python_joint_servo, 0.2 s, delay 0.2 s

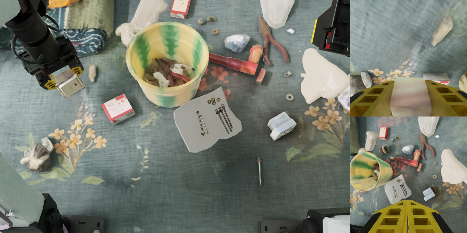R joints 5 74 90 -76 -10 13, 281 -209 301, 48 21 -85, -4 -96 -26, 0. L joints 3 108 83 -73 5 -31, 318 262 93, -12 -9 -99, 56 -83 1, 38. Camera -6 -7 690, 37 4 -93, 3 -100 -3
right.servo_j([0.090, 1.293, 1.577, -1.326, -0.171, 0.235])
right.gripper.move(0.000)
left.servo_j([0.055, 1.880, 1.454, -1.270, 0.087, -0.533])
left.gripper.move(0.038)

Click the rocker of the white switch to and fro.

right.servo_j([0.187, 1.268, 1.510, -1.231, -0.214, 0.392])
left.servo_j([-0.015, 1.808, 1.573, -1.384, 0.261, -0.712])
left.gripper.move(0.023)
